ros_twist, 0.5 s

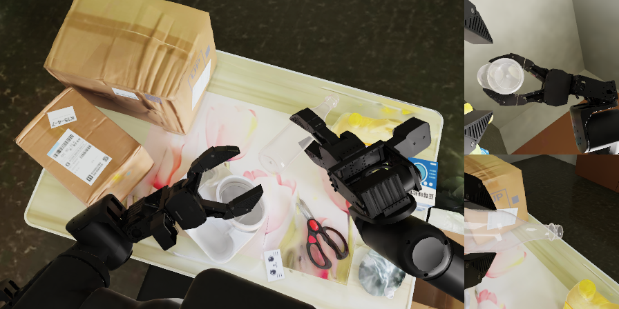R 423 -11 278, 44 54 -72, -45 -56 -70, 56. L 316 54 285, 71 -66 22, -47 -69 -55, 88. Camera 149 34 1055, 23 8 -97, 34 -94 0

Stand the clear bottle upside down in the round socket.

right_twist: {linear: {x: 0.000, y: 0.000, z: 0.000}, angular: {x: 0.00, y: 0.00, z: 0.00}}
right_gripper: {position: 0.014}
left_twist: {linear: {x: 0.050, y: -0.044, z: 0.016}, angular: {x: 0.01, y: 0.01, z: 0.02}}
left_gripper: {position: 0.081}
